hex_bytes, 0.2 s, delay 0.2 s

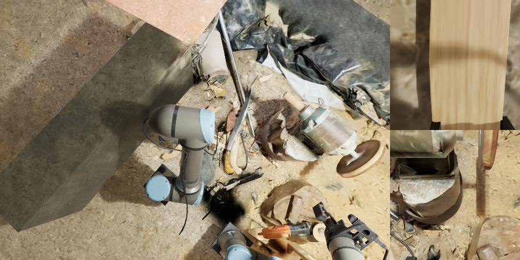R 482 859 -160, 33 86 40, 75 3 -67, 87. L 4 1454 240, -1 100 0, 79 1 -61, 50. Camera 1496, 0 99 16, 100 0 0

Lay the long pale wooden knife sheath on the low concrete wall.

80080080080080080001C7C57BF5AF800800800E48
